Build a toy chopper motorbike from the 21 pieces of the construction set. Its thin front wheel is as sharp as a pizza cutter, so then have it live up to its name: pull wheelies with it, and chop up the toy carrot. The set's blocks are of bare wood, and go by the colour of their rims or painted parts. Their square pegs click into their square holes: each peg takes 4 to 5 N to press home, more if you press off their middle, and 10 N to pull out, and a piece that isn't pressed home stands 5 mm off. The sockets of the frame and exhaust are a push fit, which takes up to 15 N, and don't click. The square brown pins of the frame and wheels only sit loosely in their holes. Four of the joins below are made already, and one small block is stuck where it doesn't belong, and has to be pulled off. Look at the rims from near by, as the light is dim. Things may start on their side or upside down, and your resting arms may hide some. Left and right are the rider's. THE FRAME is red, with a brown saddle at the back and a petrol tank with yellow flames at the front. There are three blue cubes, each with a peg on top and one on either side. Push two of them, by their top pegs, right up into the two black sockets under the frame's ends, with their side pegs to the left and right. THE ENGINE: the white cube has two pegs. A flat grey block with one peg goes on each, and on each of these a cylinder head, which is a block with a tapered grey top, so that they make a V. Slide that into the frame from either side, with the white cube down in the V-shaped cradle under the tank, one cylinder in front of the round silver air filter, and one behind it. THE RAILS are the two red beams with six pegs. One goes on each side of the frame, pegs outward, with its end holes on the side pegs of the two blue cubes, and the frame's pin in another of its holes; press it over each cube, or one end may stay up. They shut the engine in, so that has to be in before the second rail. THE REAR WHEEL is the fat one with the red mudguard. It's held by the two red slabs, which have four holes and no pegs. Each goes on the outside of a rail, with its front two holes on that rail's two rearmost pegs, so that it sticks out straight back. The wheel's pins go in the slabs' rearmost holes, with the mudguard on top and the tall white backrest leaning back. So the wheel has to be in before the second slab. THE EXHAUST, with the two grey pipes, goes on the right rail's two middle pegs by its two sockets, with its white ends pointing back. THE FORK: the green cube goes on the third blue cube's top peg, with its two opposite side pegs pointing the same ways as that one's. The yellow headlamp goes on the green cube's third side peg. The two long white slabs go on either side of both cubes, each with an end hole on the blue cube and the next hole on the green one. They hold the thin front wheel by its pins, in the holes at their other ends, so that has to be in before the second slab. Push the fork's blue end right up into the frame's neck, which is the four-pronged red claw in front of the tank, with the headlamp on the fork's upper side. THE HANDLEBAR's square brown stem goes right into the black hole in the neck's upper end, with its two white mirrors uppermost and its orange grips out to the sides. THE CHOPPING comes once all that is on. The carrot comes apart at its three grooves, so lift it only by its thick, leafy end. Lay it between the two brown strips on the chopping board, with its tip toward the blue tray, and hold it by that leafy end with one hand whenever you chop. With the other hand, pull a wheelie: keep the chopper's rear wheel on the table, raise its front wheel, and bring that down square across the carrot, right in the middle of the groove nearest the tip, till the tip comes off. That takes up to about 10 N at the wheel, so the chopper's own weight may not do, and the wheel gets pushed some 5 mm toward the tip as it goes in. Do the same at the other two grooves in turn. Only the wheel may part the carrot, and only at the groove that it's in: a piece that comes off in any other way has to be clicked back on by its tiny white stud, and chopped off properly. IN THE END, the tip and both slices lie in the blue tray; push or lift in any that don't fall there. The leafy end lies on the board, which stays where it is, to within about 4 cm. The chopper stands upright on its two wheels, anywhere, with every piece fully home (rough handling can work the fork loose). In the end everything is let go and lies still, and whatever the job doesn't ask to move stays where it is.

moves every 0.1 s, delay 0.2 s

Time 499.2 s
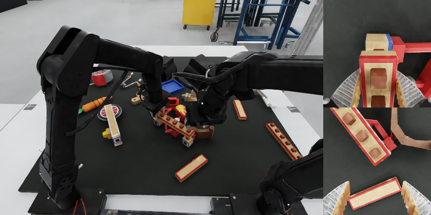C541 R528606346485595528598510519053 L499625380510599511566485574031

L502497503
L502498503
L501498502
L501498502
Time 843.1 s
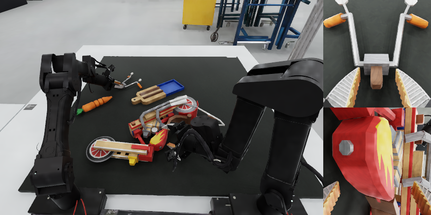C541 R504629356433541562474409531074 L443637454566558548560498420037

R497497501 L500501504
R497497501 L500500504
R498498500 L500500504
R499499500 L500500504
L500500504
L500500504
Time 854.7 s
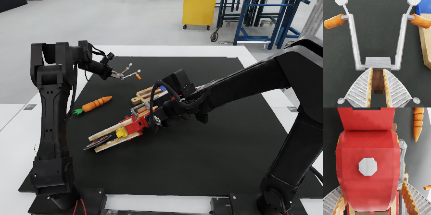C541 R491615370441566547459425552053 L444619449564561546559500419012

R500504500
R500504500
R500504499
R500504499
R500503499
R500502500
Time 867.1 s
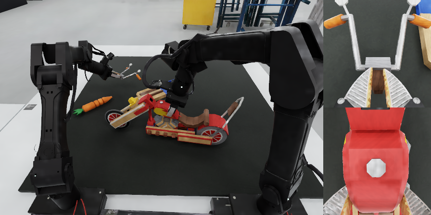C541 R508609369474596508519497598042 L444619449564561546559499419012

R500506500500500499490
R500503500
R500501500
R500499501
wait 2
R500499500500500500521
R500499500500500500521
R500499500500500500520
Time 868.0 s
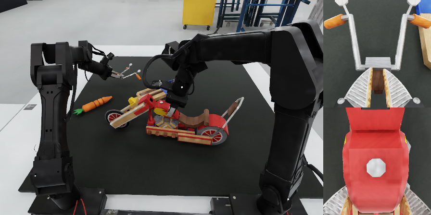C541 R508609369473596508518497598042 L444619449564561546559499419012

R501500496
R502501493497499498500
R502501493497499498500
R502501493497499498500
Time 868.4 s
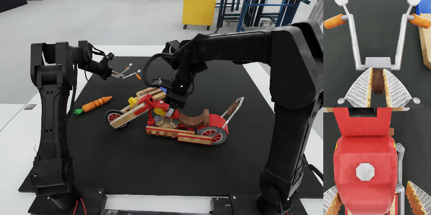C541 R507609370472595510519495598062 L444619449564561546559499419012

R502501493497499498500
R502501493497499498500
R502501493497499498500
R502501494497499498500
R501501495498499498500
R501500495
R501500496
R501500496
R501500496
R501500496
R501500496
R500500497
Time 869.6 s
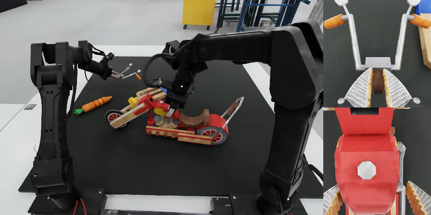C541 R507609370472596509519496598062 L444619449564561546559499419012

hold
hold
hold
R500496500 L501497497500501500490
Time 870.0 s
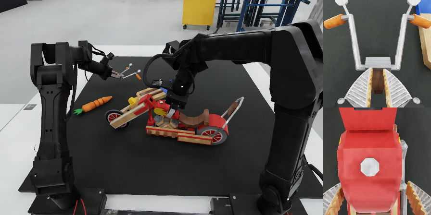C541 R508609369473596509519497598062 L444619449564561546559499419012

R500493500 L502494493500503500490
R500484500 L506486483501509500490
R501476500 L510478473501513500490
R500468501499504503500 L513468464502518499490
R501465500498507506500 L515459459503520498490
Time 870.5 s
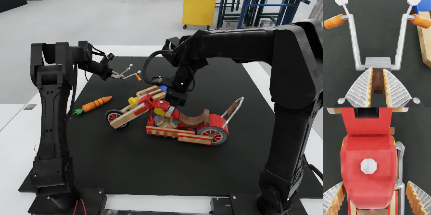C541 R507604370472595510519496598062 L445619447565562543555501416011

R499473502496516514500 L516457456504521496490
R497475507495524523500 L516457455504521495490
R494478513494531532500 L516458454504520494490
R489483518493534538500 L516458453503519493490
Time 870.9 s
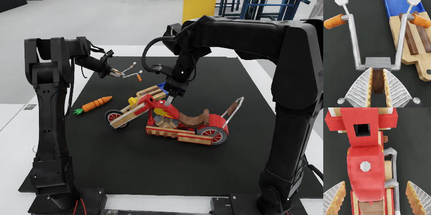C541 R506596371467594512526498596062 L448611439572560535540505409011

R482485524492533543488 L516457452504519492490
R478482529491531547488 L516457451504518491490
R476476532490527550489 L516457451505517489490
R476471532489524552495 L517457451505516488490
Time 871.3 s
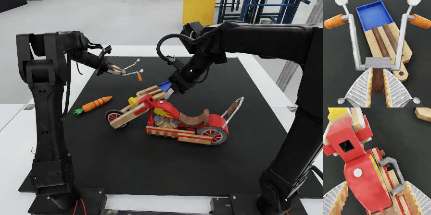C541 R507594375442579520558522579051 L452600426580556523521510403011

R477466532488518553493 L517458451504515488490
R479463530488514553500 L517459451504514487490
R481460528488507550494 L517459451503512486490
R482464526487502548500 L517459451503511486490
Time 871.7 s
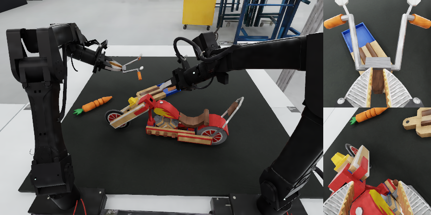C541 R503591383419551529558559557042 L456589415586548515507518402011

R483471525485495544500 L519462456503509487490
R486475522483491541500 L521465461503507487490
R489473519483486536500 L525474470500505489490
R490469517484482533500 L528481479498503491490
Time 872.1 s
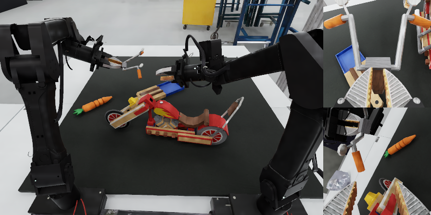C541 R497586393406519527529587541039 L459581405591540510499526403012

R493466513490482526500 L533488488498503493490
R496470506494484519500 L534491494498502494490
R501479498498489512500 L531492497498500495490
R502487496501493507500 L529492499497499496490
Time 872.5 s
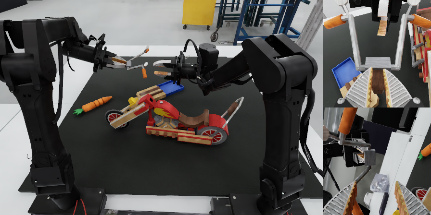C541 R494582400401498514502596526039 L466578400593536507497527404012

R503495497502497504500 L523490499497499496490
R503500500503499502500 L518490500498500496490
R503503502503500502500 L511492499497500497490
R503504503503500502500 L507494497497500497490
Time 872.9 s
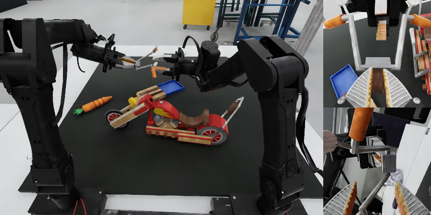C541 R493577398401491507493597524039 L473578400593535507497527404012

R503504503 L506494495497500497490
R503504503 L506495494497501497490
R503504503 L506494493497501497490
R503504504 L506493493497501498490
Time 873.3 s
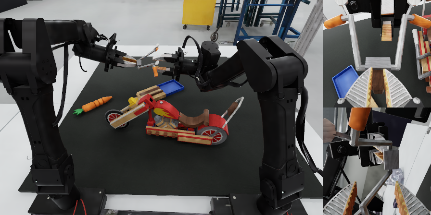C541 R493576398401491506492597524039 L474578401593534509499527404012

R503504504 L506493493497501498490
R503505504 L506493492497501498490
R503504504 L506493492497501498490
R503505504 L506493492497502498490
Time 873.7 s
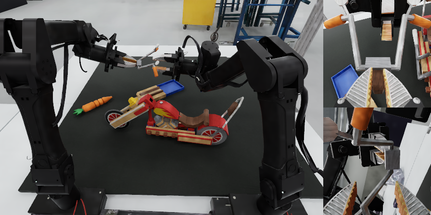C541 R493576398401491506492597524039 L474578401593534509499527404012

R503505504 L506494492497502498490
R503505504 L506494493497502498490
R503505504 L506494494497502498490
R503505504 L506494493497502498490
R503504503 L506494493497502498490
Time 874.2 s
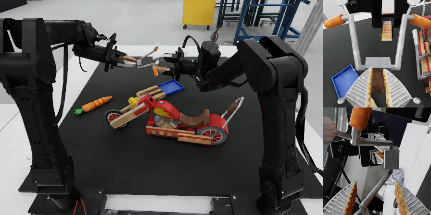C541 R493576398401490506492597524039 L474578401593534509499527404012

R502501502 L506494493497502498490
L506494493497502498490
L506494493497502498490
L505494494498501498490
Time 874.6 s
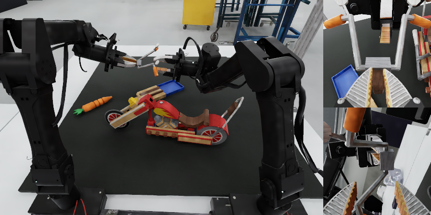C541 R494578399401490506492596526039 L474578401594534509499527404012

L504494496
L502494497
L501494498
L501495498
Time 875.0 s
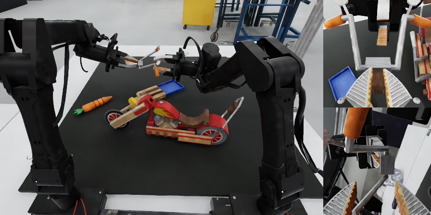C541 R494577399401489506491596526039 L475578400594534507498526403012

L501495498
L501495498
L501495498
L501495498
L501495498
L501496498
L500498499
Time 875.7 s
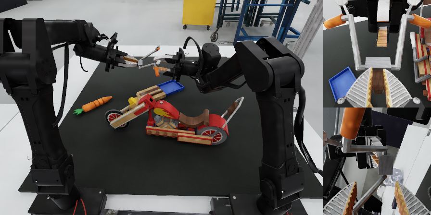C541 R494577399401489506491596526039 L476577400594534507498525403012

hold
hold
L500502500
R498500501 L500502500
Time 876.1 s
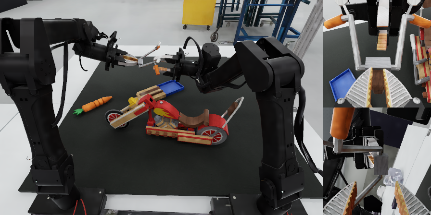C541 R494577399401489506491596526039 L476576399594533507499526403012

R496500501 L500502500
R490501503 L500502500
R485502503500500499500 L500502500
R480503503 L500502500
R477504503 L500502500
R481505502 L500502500
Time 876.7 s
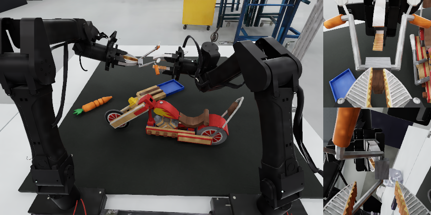C541 R493576400401489506491596528039 L476576399594533507499525403012

R482505503498503499500
R484504504498503499500
R484503504498503499500
R484503504498503499500
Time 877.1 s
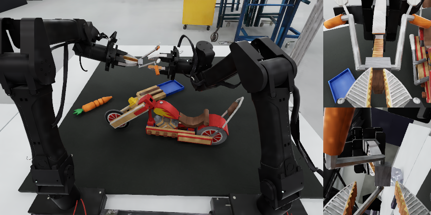C541 R488576400401489504491596528039 L476576399594533507499525403012

R485505503498503499500
R485505504498503499500
R487505503498503499500
R488504503498503499500
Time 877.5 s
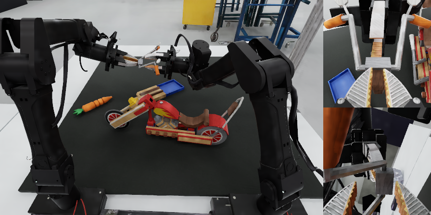C541 R486576401401489504491596528039 L476576399594533507499525403012

R489504502499503499500
R490504502
R491504502
R492504502
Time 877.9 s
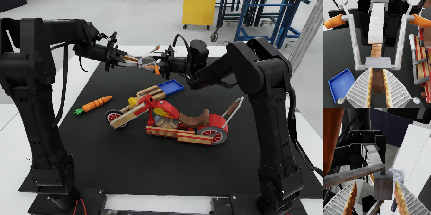C541 R484576401401489505491596528039 L476576399594533507499525403012

R493504502
R493504502
R493504501
R493504501
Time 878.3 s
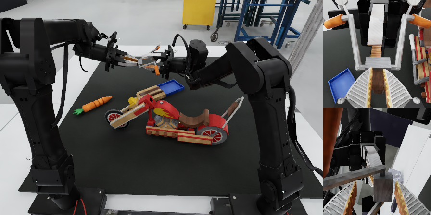C541 R484576401401490505491596528039 L476576399594533507499525403012

R493504501
R493504501
R493504501
R494504501
R497503501
R499502502
hold
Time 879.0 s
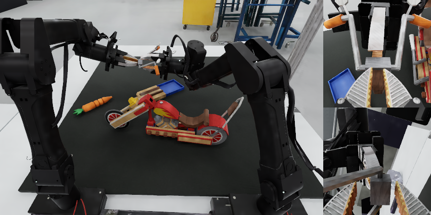C541 R482577401401490506492596527039 L476576399594533507499525403012

hold
hold
hold
hold
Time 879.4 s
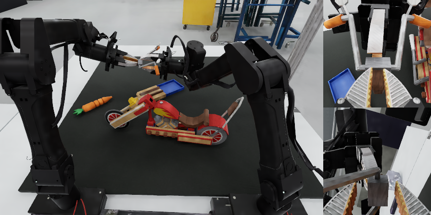C541 R482577401401490507493596527039 L476576399594533507499525403012

R499500499
R497501498
R497501498
R498501498
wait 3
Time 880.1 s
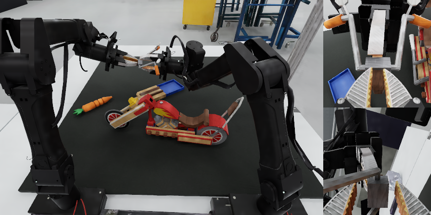C541 R481577401401490507493596527039 L476576399594533507499525403012

hold
R500501499499500500462
R500501499499500500462
R500500499500500500482
R500500499500500500482
R499500499500500500482
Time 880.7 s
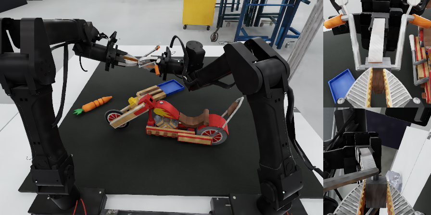C541 R481577401401490507493596527019 L476576399594532507499525403011

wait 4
L500501501500500500518
L500501501500500500518
L500501501500500500515
hold
hold
hold
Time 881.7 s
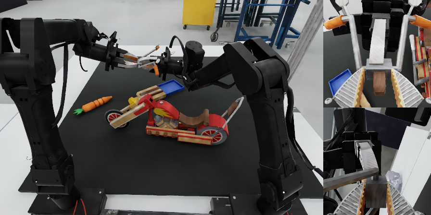C541 R481577401401490507493596527019 L476576399594532507499525403028

L497500500
L494499500
L484497499
L476494498499500501500
L465502494497499505500
L459514488494499509500
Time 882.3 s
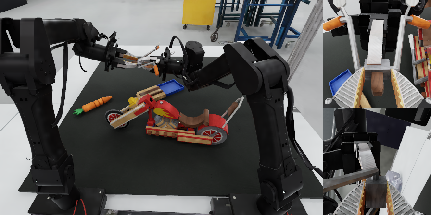C541 R481577401401490507493596527019 L474575399594533507497528404028

L458539476490500519500
L458558469488501528500
R504501495498501498490 L458573462486503534500
R507501490496503496490 L456580457485504538500
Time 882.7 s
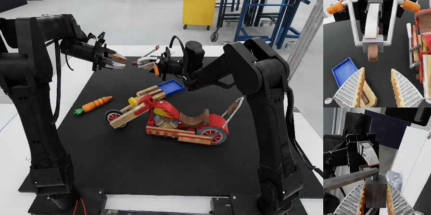C541 R481577401401490507493596527019 L463580396590544508497525403028

R515504478491508490490 L454572458488505539500
R522495468490512486490 L453564461491506539500
R528489462492514482490 L459549472494505532500
R528492461493514479490 L464537480496504526500
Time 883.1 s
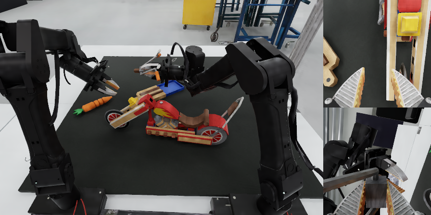C541 R485584396401501514503599515019 L453604383571570495487506401028

R527507461490512474490 L473521489499503518500
R526521460487510471490 L480511493500502512500
R528527459485507468490 L485503495500501508500
R530529457485505466490 L488501495500500506500
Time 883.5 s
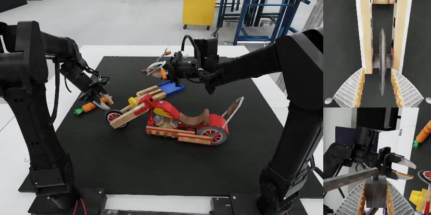C541 R492578385406522526524597508019 L447613380558581491483501401028

R527526458486502468490 L489500494500500505500
R523517462489500471490 L490499494499500505500
R513509472494499480490 L490499494499500505500
R505506481497499487490 L490499494499500504500
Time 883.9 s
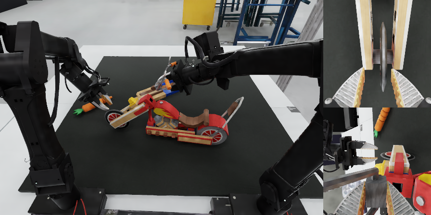C541 R499587375418551525551586493019 L446613380556582491483501401028

R500501489499499493490 L490499494499500504500
R496495495 L490499494499500504500
R496490498 L490499494499500504500
R496488499502499501490 L490499494499500504500
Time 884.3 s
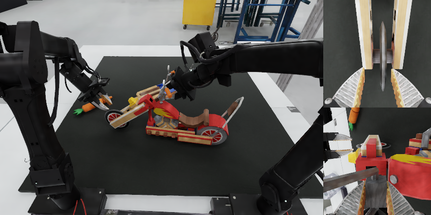C541 R501593369427565521564576488019 L446613380556582491483501401028

R496488499502498502490 L490499494499500504500
R496487499502498502490 L492499494499500503500
R495487499502498503490 L495500494498500502500
R495487499502498503490 L498500495
